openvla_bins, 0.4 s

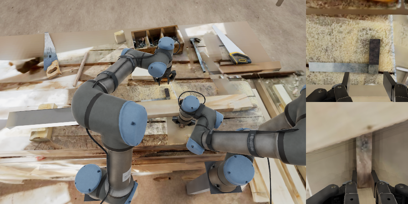R 179 140 1051, 2 44 90, 98 17 -11, 21. L 66 -119 1065, 1 51 86, 99 -14 7, 51. Camera 996, -1 -51 -86

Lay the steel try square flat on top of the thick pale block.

120 114 136 128 133 137 0 148 148 165 127 128 128 150
